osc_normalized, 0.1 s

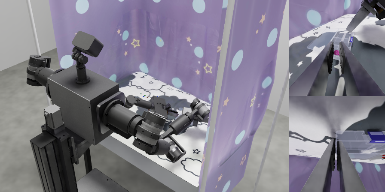R 601 -265 28, 53 21 -82, -39 92 -1, 2. L 554 -141 49, 67 -60 -44, -72 -68 -15, 10. Camera -773 -1010 1260, 63 53 -56, 64 -76 0

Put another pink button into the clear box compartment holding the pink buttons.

[0.000, 0.000, 0.000, 0.000, 0.000, 0.000, 1.00, -0.011, -0.011, -0.005, 0.000, 0.000, 0.000, 0.88]
